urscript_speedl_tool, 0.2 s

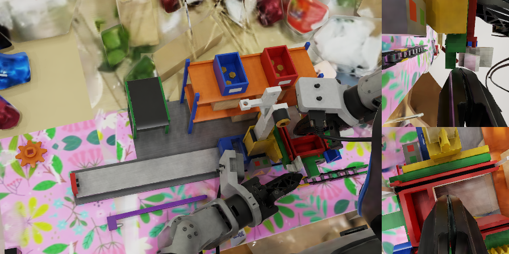R 239 622 316, -51 86 -1, -2 0 100, 0. L 228 635 237, 86 6 51, 6 -100 2, 0. Camera 715, 9 89 45, 100 -10 0

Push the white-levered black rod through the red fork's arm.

speedl(in_tool([0.000, 0.000, 0.000, 0.00, 0.00, 0.00]), a=5) # right
rq_move(255) # right
speedl(in_tool([-0.001, 0.001, 0.002, 0.00, 0.00, 0.00]), a=5) # left
rq_move(255) # left
